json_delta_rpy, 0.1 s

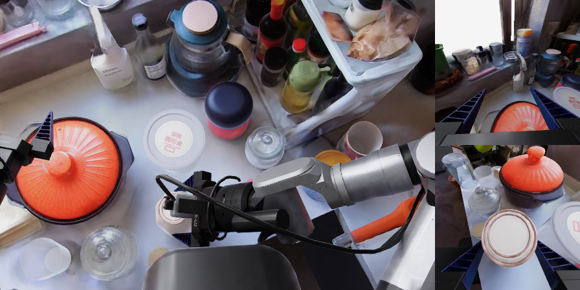R 247 57 118, 6 74 -67, 100 -9 0, 92. L 438 327 279, 93 -24 -29, -25 -97 0, 103. Camera 132 -24 1060, 27 -2 -96, -6 -100 0

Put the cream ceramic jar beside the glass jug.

{"right": {"rotation": {"roll": 0.1, "pitch": -0.2, "yaw": 0.0}, "grip": 0.72}}
